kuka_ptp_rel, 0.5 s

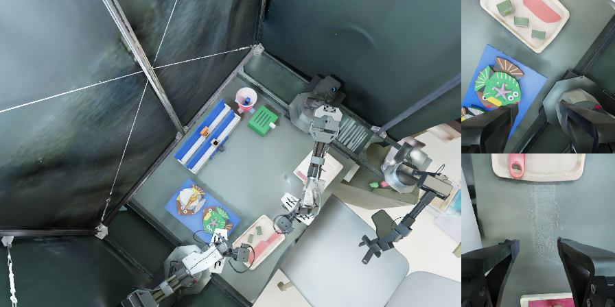R joints 26 26 -8 -8 64 36, -201 -14 88, 4 16 -99, 99 -12 2, 44. L joints -17 -34 31 0 92 42, -44 296 232, -1 0 -100, -51 86 0, 52. Camera -40 195 1511, 14 -17 -97, -78 -62 -1

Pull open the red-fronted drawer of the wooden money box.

R: PTP_REL {A1 -1.46, A2 -2.21, A3 3.16, A4 8.00, A5 10.97, A6 -4.82}
R: GRIP(45.4)
L: GRIP(52.3)
